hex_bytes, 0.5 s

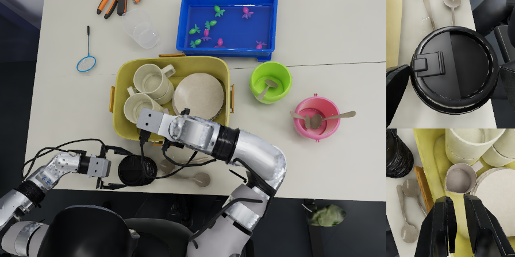R -190 684 116, -48 86 17, 28 -3 96, 17. L -338 766 14, 77 63 -10, -13 -1 -99, 83. Camera 874, -18 97 16, 98 18 0

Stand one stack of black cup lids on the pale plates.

7665AF78E8E88BA6E4C9D8437FC85A800800800000
